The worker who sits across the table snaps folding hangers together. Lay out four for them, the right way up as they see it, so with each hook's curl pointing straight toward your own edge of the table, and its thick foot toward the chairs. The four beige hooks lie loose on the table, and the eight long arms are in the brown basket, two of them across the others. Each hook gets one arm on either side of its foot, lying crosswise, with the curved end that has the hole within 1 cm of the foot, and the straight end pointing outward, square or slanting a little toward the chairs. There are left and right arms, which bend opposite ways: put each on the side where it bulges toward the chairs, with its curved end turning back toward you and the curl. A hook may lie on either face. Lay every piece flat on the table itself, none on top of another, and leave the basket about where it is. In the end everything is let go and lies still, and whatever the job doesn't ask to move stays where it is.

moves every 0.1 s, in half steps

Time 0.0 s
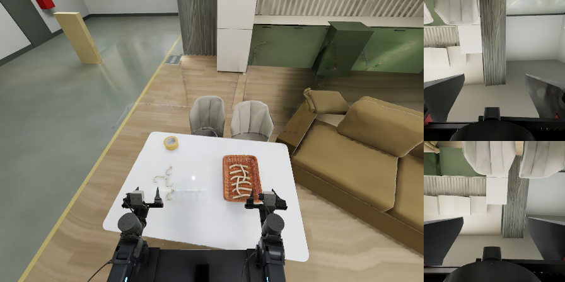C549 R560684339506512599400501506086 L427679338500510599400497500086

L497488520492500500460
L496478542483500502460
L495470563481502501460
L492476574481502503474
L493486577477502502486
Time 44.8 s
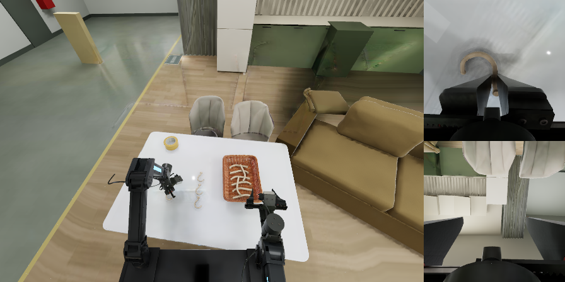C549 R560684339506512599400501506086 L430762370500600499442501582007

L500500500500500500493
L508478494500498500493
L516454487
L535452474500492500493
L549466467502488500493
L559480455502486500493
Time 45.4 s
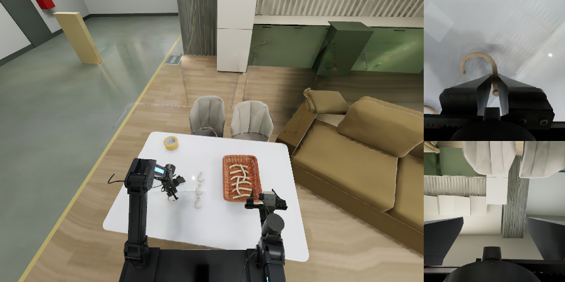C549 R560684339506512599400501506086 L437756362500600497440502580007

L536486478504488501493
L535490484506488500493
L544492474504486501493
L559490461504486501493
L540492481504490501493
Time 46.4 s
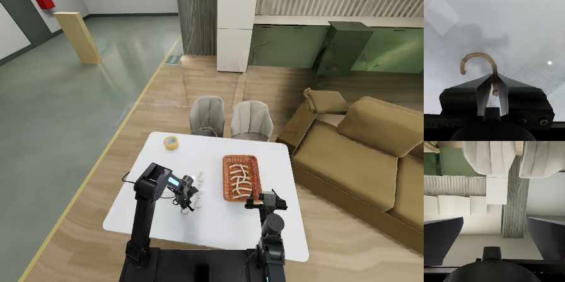C549 R560684339506512599400501506086 L458754344500600496429502571007

L543496476506486500493
L555498468504488501493
L542496482504488499493
L530500487504488499493
L528504488506490500493
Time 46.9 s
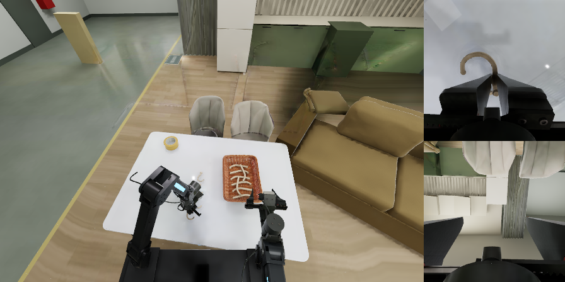C549 R560684339506512599400501506086 L467755337500600496425502566007

L528504488506492501493
L522504493504492501493
L516504496504492501493
L513502499504494501493
L515502500504496501493
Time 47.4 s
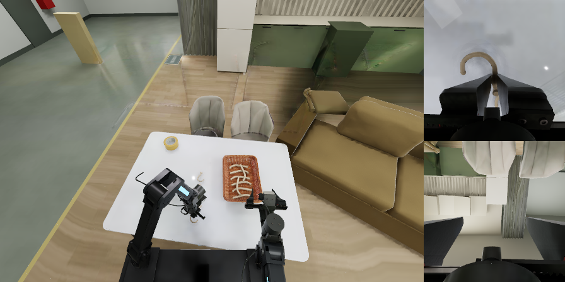C549 R560684339506512599400501506086 L472756333500600496423502563007

L512502501504496501493
L512502501504494499493
L512502501506494500493
L507500504506496500493
L504498507
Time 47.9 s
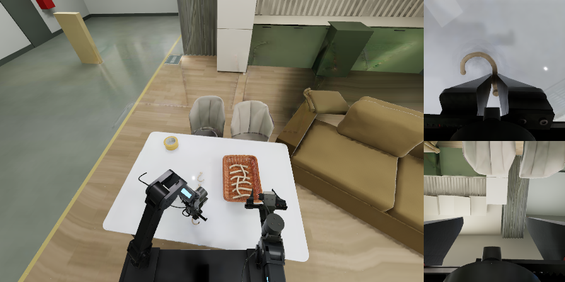C549 R560684339506512599400501506086 L474757331500600497421502562007

L501498511
L501498511
L501498511
L501498511
L500498508
L499498506
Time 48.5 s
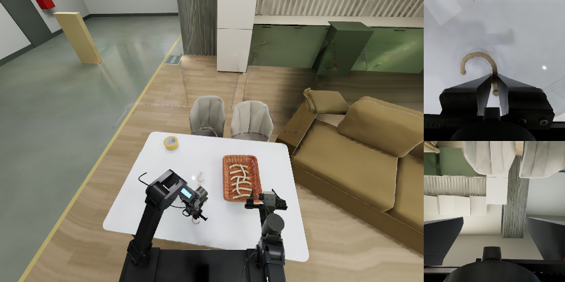C549 R560684339506512599400501506086 L474757332500600498421501561007

L499498504
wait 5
L500506502
L500512502
L501518502500502500493
L500518500
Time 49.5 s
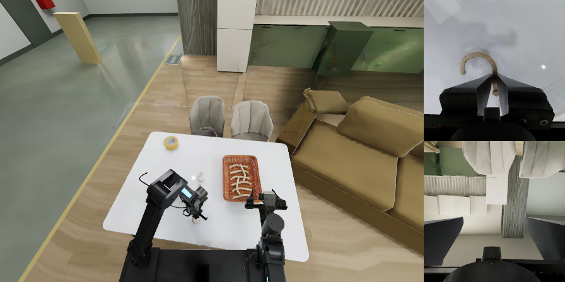C549 R560684339506512599400501506086 L474759333500600499421501561007

L500518500
L501518502498504501493
L501520502
L500514500
L497508497
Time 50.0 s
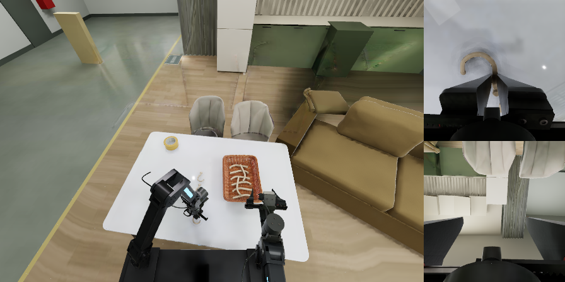C549 R560684339506512599400501506086 L475762334499600498421501562007

L499504498
L499504498
L499504498
L499504498
hold
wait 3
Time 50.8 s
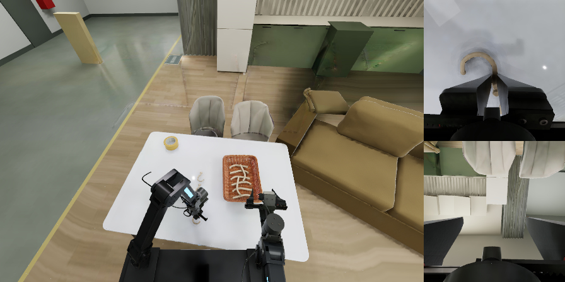C549 R560684339506512599400501506086 L474762334499600498422501562007

R499488520494500500460 L500500498500500500515
R498478541488500499460 L500500498500500500515
R499462564490500500460 L500482500500500500512
R500454576494500499475 L500464500
R499464580490500500487 L500452500
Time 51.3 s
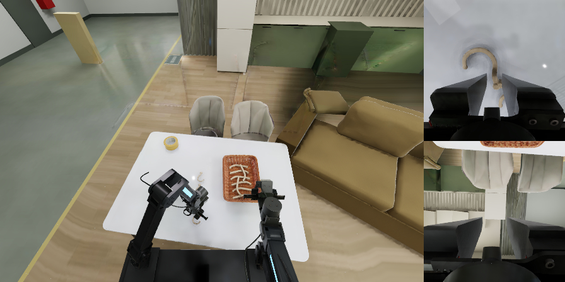C549 R559684350505527596400501505031 L475758334500600499422501562021

R498470582490500500500 L492442500
R498476582488498499500 L484432500
R496480581488498499500 L481426501
R496482581485498500500 L468434504
R496488581484500500500 L457440506
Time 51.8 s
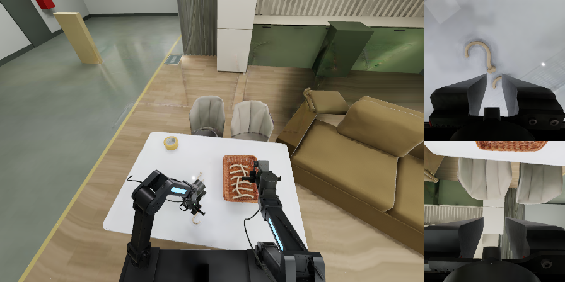C549 R558682368504541591400501503029 L471743336500600499422501562021

R497492580484500500500 L452444509
R498508576482498500500 L445454513
R498520574482498500500 L436464515
R497528569482498500500 L435470515
R497538561482498500500 L434478516
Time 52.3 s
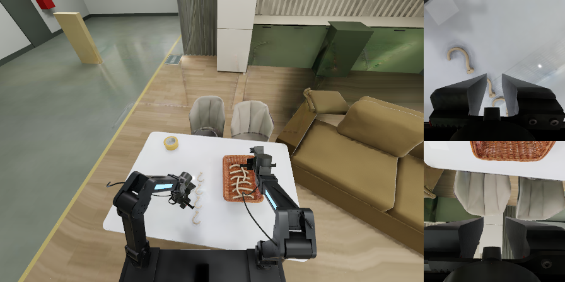C549 R558688385503555584400502502029 L457734340500600499421501561021

R497548555482498500500 L432488518
R496556549481498501500 L432492518
R496558542483496502500 L431494520
R495562536483496502500 L431494522
R498564534484496500500 L433496522
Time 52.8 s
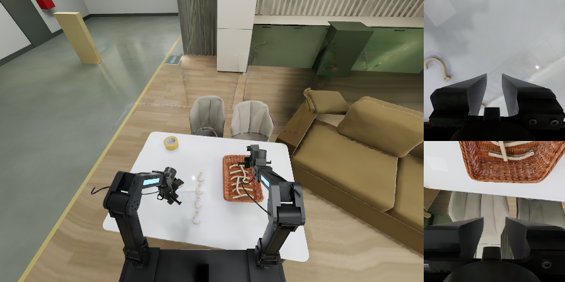C549 R558703393501568574400501500029 L440733345500600499421500561021

R499568529482496500500 L433496522
R498568524482496500500 L433498520
R499570522481498501500 L433498520
R499572520483498502500 L433498520
R500574518481496501500 L433498520
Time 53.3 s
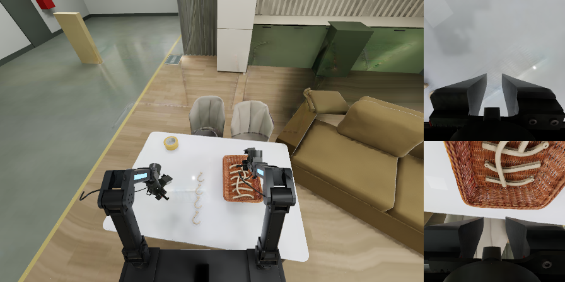C549 R557721397500579562400501499029 L423733351499600499421500561021

R498574516481496501500 L433500520
R499574514481496501500 L434500518
R500574510481496501500 L434502518
R500570508483496502500 L440502518
R498546508489498501500 L462500511
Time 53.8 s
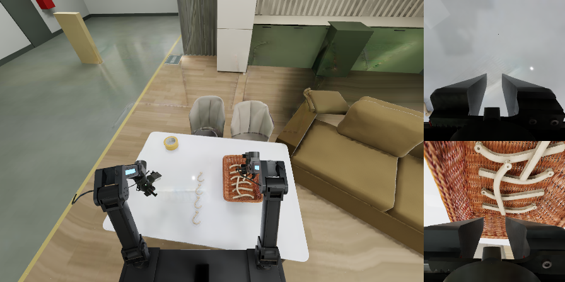C549 R557738398498587549400499496029 L407733356499600499421500561021

R498538508489498501500 L471502507
R498536510491498502500 L476506506
R499538506491498502500 L474508506
R500534502492498500500 L478506507
R500524506494498500500 L484504506
